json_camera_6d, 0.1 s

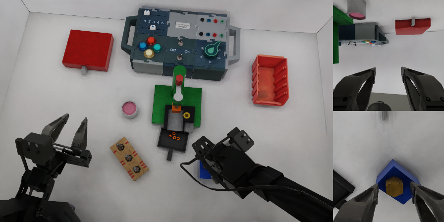R 125 162 711, -2 29 96, 61 76 -22, 43. L -233 24 606, 22 -79 57, -97 -24 5, 45. Camera 774, 1 -29 -96
{"right": {"position": [0.125, 0.162, 0.711], "rotation": [0.794, -0.578, 0.187, 0.608, 0.763, -0.219], "gripper": 0.043}, "left": {"position": [-0.233, 0.024, 0.606], "rotation": [-0.092, 0.566, 0.819, -0.970, -0.235, 0.054], "gripper": 0.045}}

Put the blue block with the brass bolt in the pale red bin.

{"right": {"position": [0.125, 0.165, 0.713], "rotation": [0.791, -0.583, 0.188, 0.612, 0.758, -0.224], "gripper": 0.044}, "left": {"position": [-0.233, 0.024, 0.606], "rotation": [-0.090, 0.566, 0.820, -0.971, -0.234, 0.054], "gripper": 0.046}}
